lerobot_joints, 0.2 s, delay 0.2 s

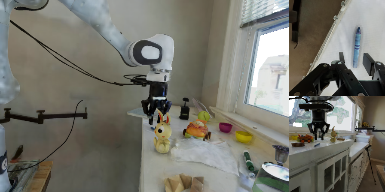R joints -10 5 16 -118 -2 123 86, 562 51 46, -1 0 -100, 98 20 -1, 38. Camera 308 -579 248, 30 94 -14, 95 -29 8
{"j1.pos": -10.0, "j2.pos": 5.2, "j3.pos": 15.5, "j4.pos": -118.4, "j5.pos": -1.9, "j6.pos": 123.3, "j7.pos": 86.4, "grip.pos": 44}

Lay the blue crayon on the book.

{"j1.pos": -9.5, "j2.pos": 8.6, "j3.pos": 15.7, "j4.pos": -118.7, "j5.pos": -3.1, "j6.pos": 127.5, "j7.pos": 87.8, "grip.pos": 43}
